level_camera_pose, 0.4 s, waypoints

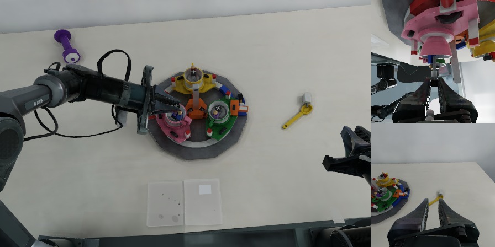R 297 473 200, -5 42 90, 100 2 4, 19. L -52 561 317, 86 51 2, 4 -9 99, 15. Camera 695, -4 90 43, 100 4 0
R574618300495542590600502504019 L487640329586551502504491599015

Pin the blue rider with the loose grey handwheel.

R574618300495542590600502504017 L486642330586551502503490599000
